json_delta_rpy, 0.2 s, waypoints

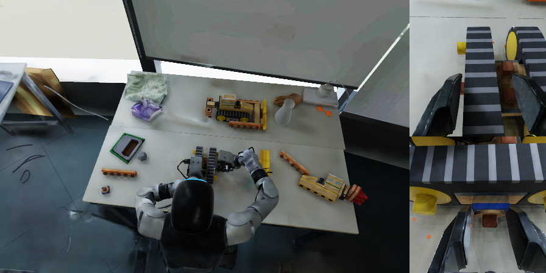R 325 -72 28, 3 73 -68, 100 -5 0, 31. L 322 19 57, 87 -7 -50, -7 -100 2, 48. Camera -153 -39 1107, 51 3 -86, 7 -100 0

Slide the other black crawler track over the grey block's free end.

{"right": {"position": {"x": -1.9, "y": 0.4, "z": -1.1}, "rotation": {"roll": 0.3, "pitch": 0.3, "yaw": 0.0}, "grip": 0.00}, "left": {"position": {"x": 1.9, "y": 3.1, "z": 2.9}, "rotation": {"roll": 0.0, "pitch": -0.5, "yaw": 1.3}, "grip": 0.60}}
